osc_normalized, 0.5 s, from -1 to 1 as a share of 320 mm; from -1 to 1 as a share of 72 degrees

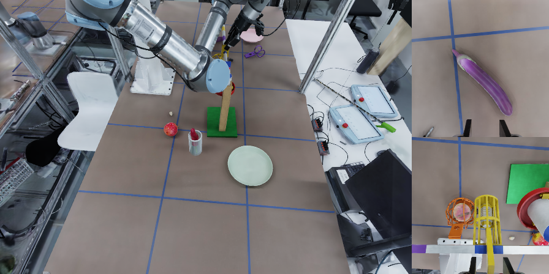R 454 -113 365, -46 -2 -89, 5 -100 0, 40. L 391 466 200, 0 0 -100, 10 99 0, 40. Camera 406 -1129 996, -2 57 -82, 100 7 2

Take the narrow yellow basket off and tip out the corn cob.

[0.000, -0.001, 0.000, 0.003, 0.003, -0.001, 1.00, 0.000, 0.000, 0.000, 0.000, 0.000, 0.000, 0.08]
